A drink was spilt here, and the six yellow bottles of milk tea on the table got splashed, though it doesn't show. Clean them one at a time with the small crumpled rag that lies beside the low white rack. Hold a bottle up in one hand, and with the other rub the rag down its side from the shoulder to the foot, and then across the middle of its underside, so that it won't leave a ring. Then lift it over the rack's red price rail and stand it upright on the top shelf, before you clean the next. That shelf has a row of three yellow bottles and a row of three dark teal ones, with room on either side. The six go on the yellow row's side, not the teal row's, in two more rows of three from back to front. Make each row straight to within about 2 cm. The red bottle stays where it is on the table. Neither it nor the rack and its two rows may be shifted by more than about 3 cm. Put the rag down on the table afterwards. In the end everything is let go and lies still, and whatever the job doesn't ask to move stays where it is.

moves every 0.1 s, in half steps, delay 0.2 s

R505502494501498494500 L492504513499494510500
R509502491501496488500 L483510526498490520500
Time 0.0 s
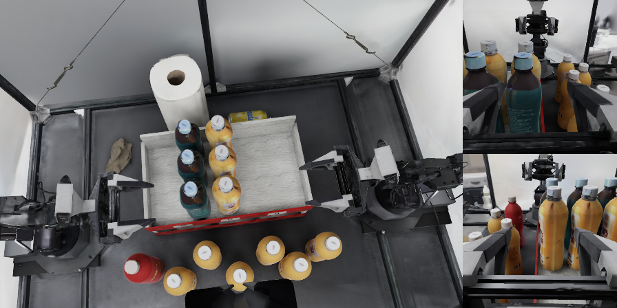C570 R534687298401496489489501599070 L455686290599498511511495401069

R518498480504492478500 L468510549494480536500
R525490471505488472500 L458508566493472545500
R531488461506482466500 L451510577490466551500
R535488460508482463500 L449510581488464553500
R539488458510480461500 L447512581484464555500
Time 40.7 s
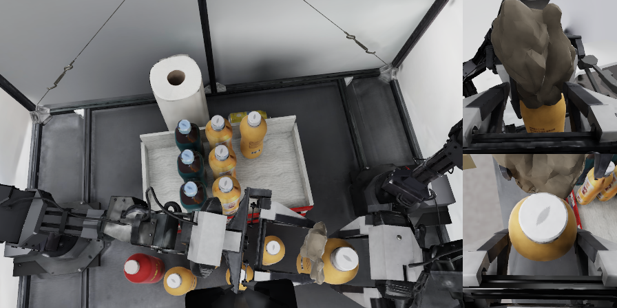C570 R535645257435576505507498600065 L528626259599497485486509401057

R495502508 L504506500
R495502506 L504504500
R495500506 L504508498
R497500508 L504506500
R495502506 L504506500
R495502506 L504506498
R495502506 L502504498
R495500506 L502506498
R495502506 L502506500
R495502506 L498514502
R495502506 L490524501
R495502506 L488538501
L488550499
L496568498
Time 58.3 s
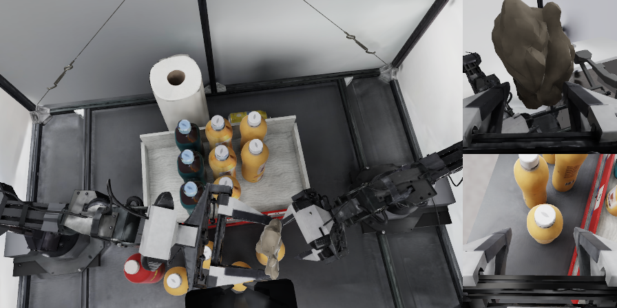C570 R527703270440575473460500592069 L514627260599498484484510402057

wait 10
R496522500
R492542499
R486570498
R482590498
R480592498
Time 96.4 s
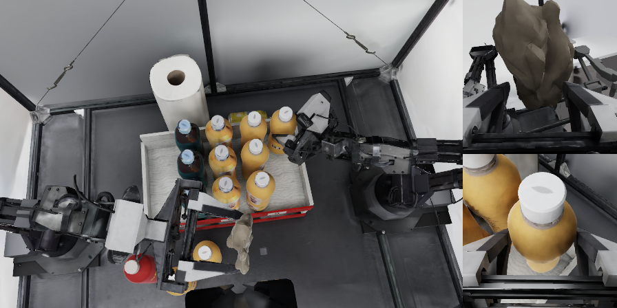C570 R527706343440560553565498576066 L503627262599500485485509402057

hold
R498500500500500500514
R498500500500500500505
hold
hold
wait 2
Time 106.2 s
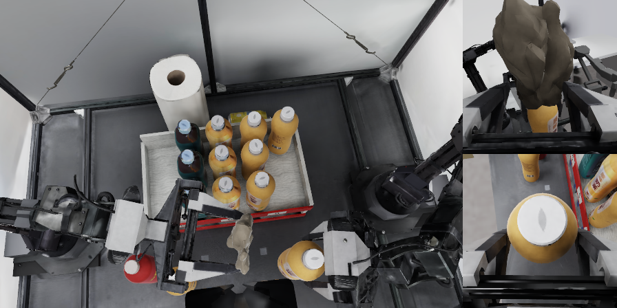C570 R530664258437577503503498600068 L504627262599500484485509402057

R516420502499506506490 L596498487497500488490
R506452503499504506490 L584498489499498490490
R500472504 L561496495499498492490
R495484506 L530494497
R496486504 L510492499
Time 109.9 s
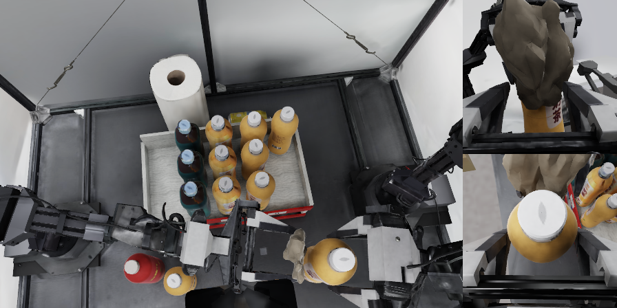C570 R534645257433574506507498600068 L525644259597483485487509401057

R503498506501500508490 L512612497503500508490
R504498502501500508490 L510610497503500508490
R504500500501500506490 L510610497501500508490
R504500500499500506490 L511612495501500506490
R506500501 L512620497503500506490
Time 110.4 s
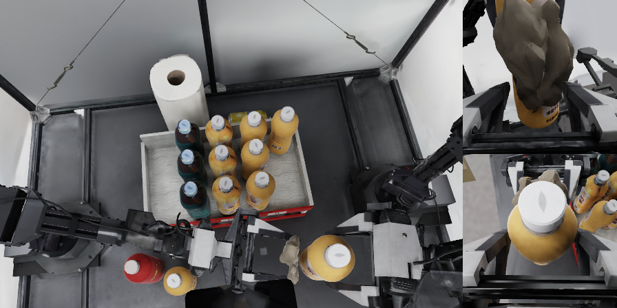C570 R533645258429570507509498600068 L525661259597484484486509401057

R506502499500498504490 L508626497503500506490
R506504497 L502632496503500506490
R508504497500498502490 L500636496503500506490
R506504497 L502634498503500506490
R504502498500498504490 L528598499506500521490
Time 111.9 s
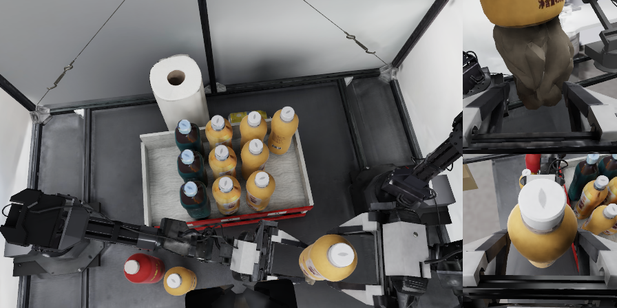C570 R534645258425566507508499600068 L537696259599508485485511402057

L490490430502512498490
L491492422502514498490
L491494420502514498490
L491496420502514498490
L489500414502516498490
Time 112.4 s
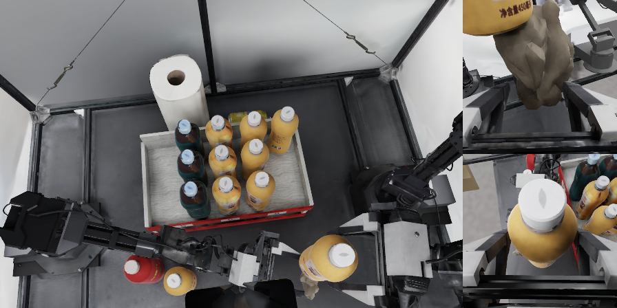C570 R534644258425566506508499600068 L536695251598508481480511403057

R498504502 L488506412502516498490
L489516416502516498490
L495524437502512500490
L497522451502508500490
L497516470
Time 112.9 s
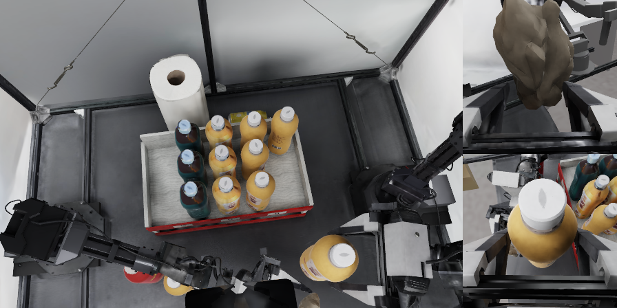C570 R534645258425566506508499600068 L534696236596507472471512405057

L498508482
L499502488
L501506490
L499506490
L499508490
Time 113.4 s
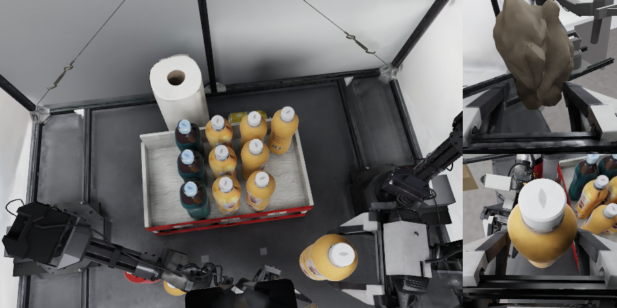C570 R534645258425566507508499600068 L534697232595508470469512406057

L499506490
L499504492
hold
hold
hold
hold
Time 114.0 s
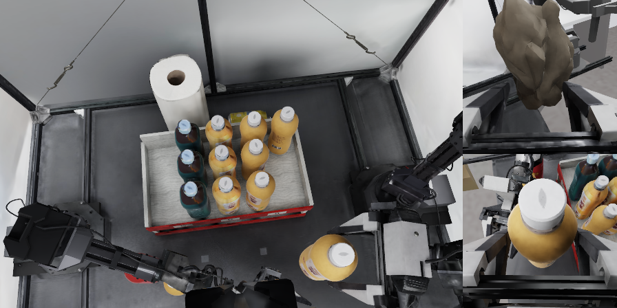C570 R534645258425566507508499600068 L534698231595508469468512406057

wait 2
R501500526500508500490 L479490508
R502500553500516500490 L456484515
R507524595500522502490 L414464533
R514544630500526504490 L384442547
R515574637500524504490 L381416557498496498490
R514598626500520504490 L389400560
R505608621500524502490 L409388562498494500490
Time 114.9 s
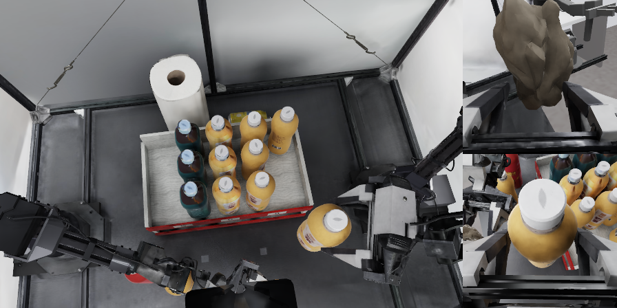C570 R535651274427566517520497598068 L520692235595508469468513406057

R496610622500530500490 L426382564498492502490
R484600627500540500490 L436380565498490502490
R475594630498548502490 L441376562498490502490
R472586628498548502490 L441366558498490500490
R470584623500546500490 L443366558498490500490
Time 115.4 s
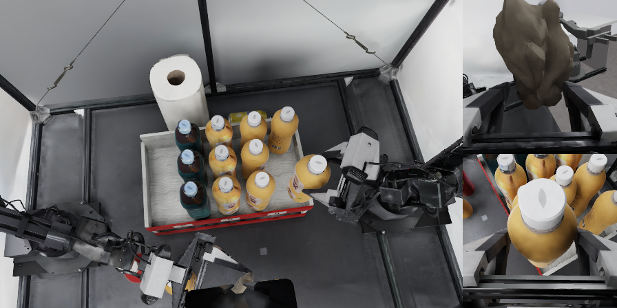C570 R534673303432565534543498590068 L502665247596506473473512405057

R474580588500530500490 L443366558496490500490
R480582550500518498490 L445368558496490500490
R486574517500506498490 L450382553498490500490
R492568503 L456398547498490500490
R496558500 L472432535500492502490
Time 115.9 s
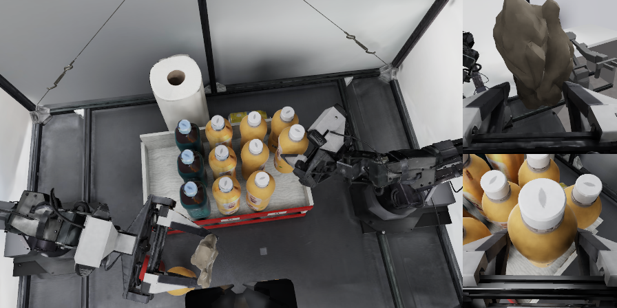C570 R530691324442565550565499576068 L489634258598503480479510403057

R498554502 L483454526500494502490
R498548502 L496480518
R498546502 L505500511
R500530502 L507508507
R500514502 L508508505
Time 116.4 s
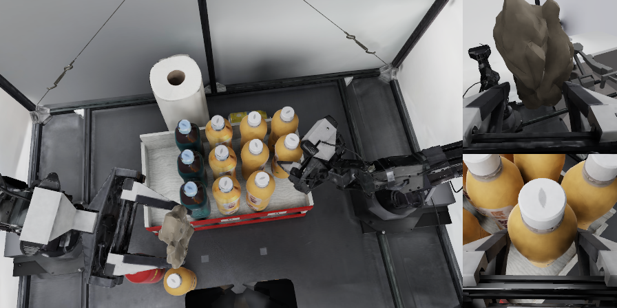C570 R529702324442565550564499576068 L482620264599502483483510402057

R500506502 L509512505
R500504502 L509510507
L508510503
R500504502 L508510503
L506506501
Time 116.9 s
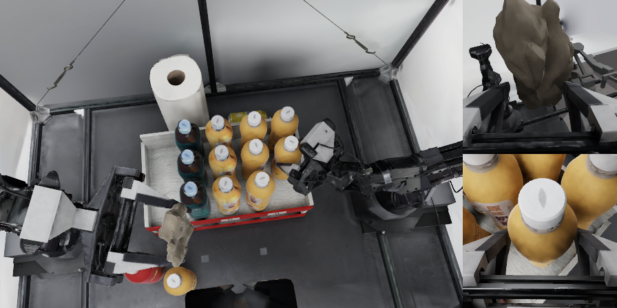C570 R529705324442564550564499577068 L483620264599502484484510402057

L504504500
L504504500
hold
hold
hold
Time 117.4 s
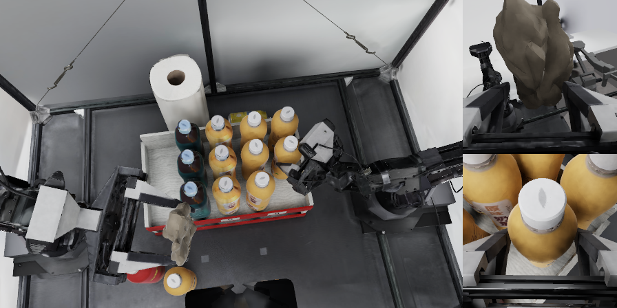C570 R529705324443565551565498576068 L483621264599503484484510402057

hold
hold
hold
hold
R498498500500500500514
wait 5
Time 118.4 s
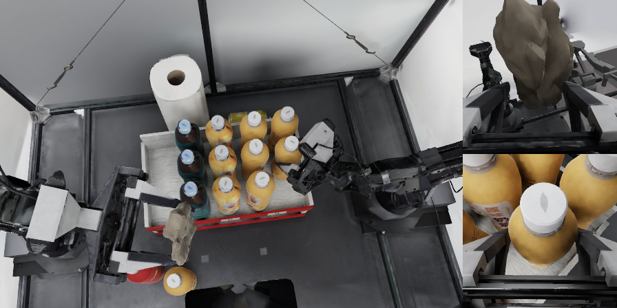C570 R529705324443564551565498576069 L483621265599503484484510402057

R511480489500496500500
R525458479500494500500
R525426438500476502500
R519410404498460500500
R497414369496444500500
R479428351496436498500
R469438342496436498500
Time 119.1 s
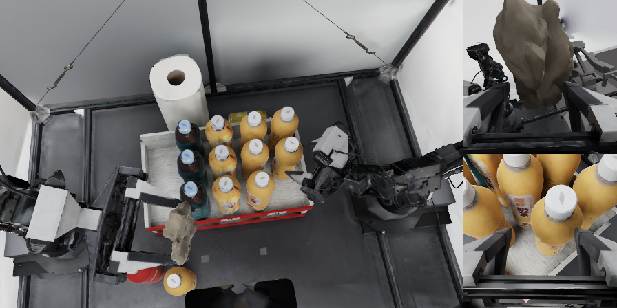C570 R532693313436565541552497585069 L483621265599503484484510402057

R468442339496436496500
R453452342496440496500
R439464346496442496500
R410500371497452494500
R387528395497462494500
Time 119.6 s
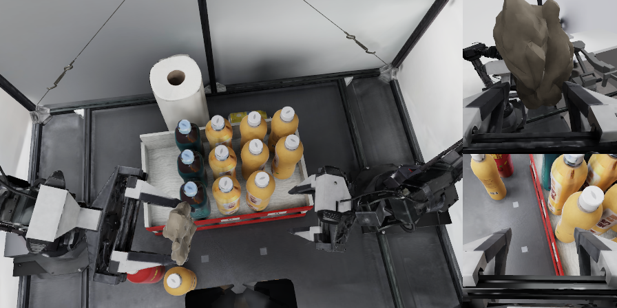C570 R523680280427568507507497600069 L483621265599503484484510402057

R369556427497472492500
R363568448497478492500
R362570458495480493500
R362570460497480494500
R373558462496480496500
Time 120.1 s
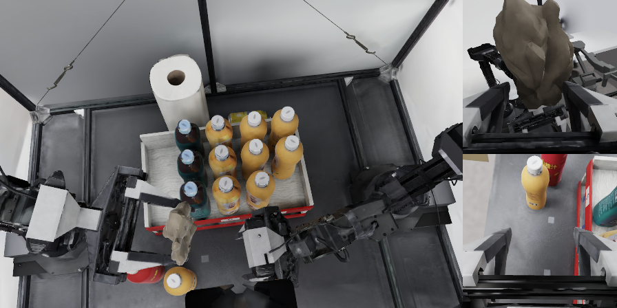C570 R497691260433573487479497598069 L483621265599503484484510402057

R387552463494482495500
R417528471494488499500
R442514479494492501500
R471494489496496504500
R491484493496498504500
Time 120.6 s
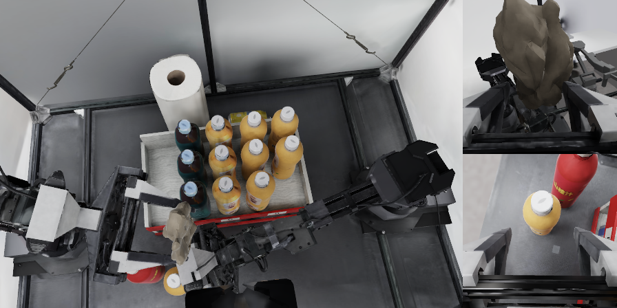C570 R472707254440577479466499594069 L483621265599503484484510402057

R498476496496498504500
R500476498
R502476500
R502476500
R502476500
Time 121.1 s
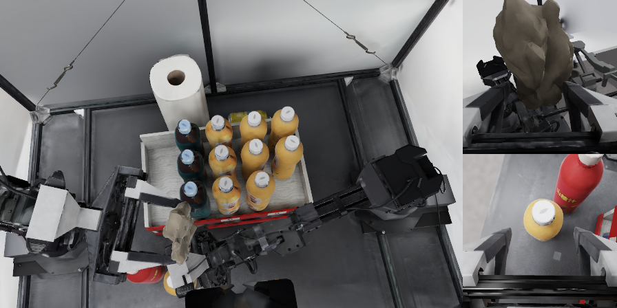C570 R469708252441577477464500593069 L483621265599503484484510402057

R502478500
R502478500
R502480502
R502486502
R502492498
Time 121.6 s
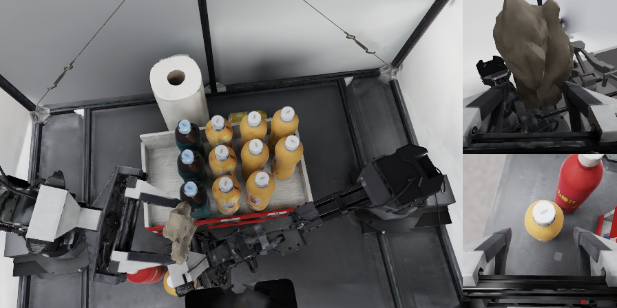C570 R469707252440577476464501593069 L483621265599503484484510402057

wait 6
R500504498
hold
hold
R500504500
R500504498
hold
R496522500
R492544497
R487578494
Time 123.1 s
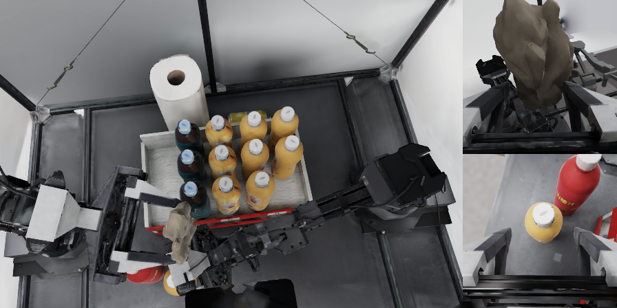C570 R469705252439576476464501593069 L483621265599503484484510402057

R485608492
R483622494
R481618494
R482600496
R482586496
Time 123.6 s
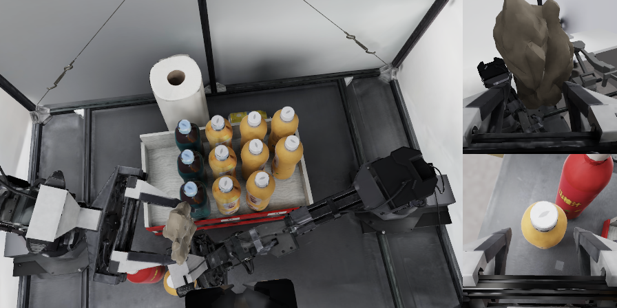C570 R466718251438574475463500593069 L483621265599503484484510402057

R486570496
R486566498
R492546499
R496536500
R498520500
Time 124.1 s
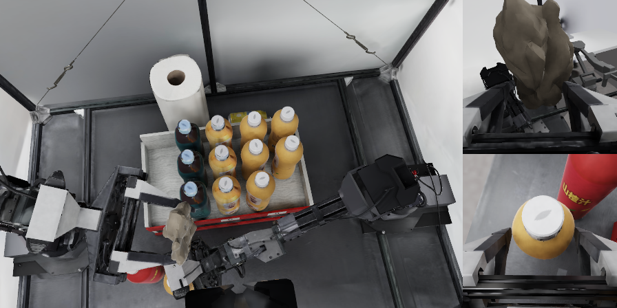C570 R463730250439575476463500593069 L483621265599503484484510402057

R498520500
R498520500
R498520502
R500514500
R500508500
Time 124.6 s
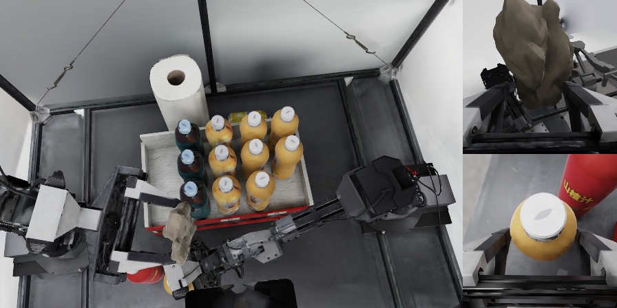C570 R463732250439576476463500593069 L483621265599503484484510402057

R500504502
R500504502
hold
hold
hold
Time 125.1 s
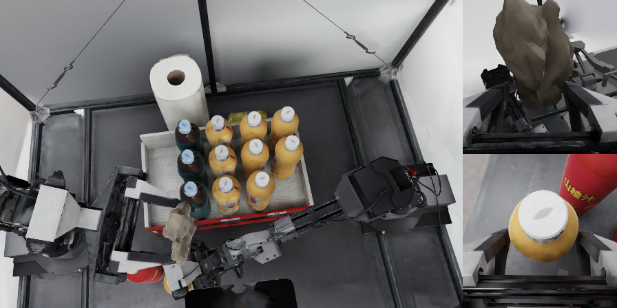C570 R463733250439576476464500593069 L483621265599503484484510402057

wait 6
R500500502500502500460
R500502500500502500460
R502502496500500500460
R500500498500498500460
R502502496500498500460
R502476498
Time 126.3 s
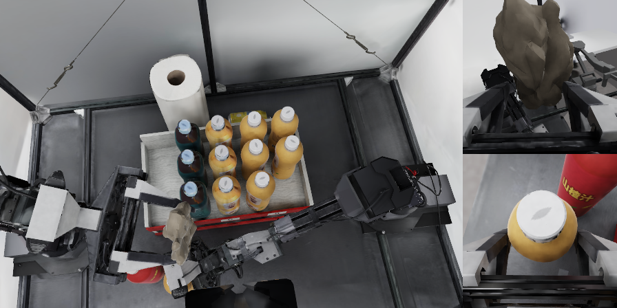C570 R462733250439576476465501594067 L483621265599503484484510402057

R504450498
R542418505500506500490
R580386509500512502490
R610360506499516508490
R627350502497516512490
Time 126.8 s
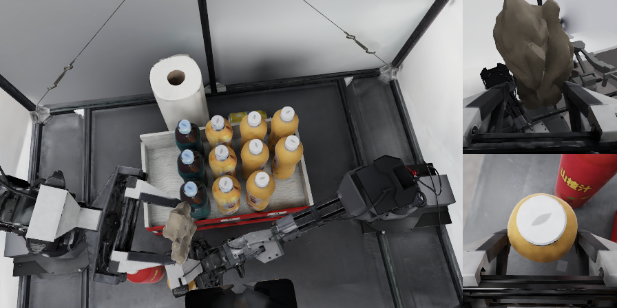C570 R467732252442579480468501595067 L483621265599503484484510402057

R637360501497514512490
R636370509499514512490
R631374515501514510490
R629374516501516508490
R621368516499516506490
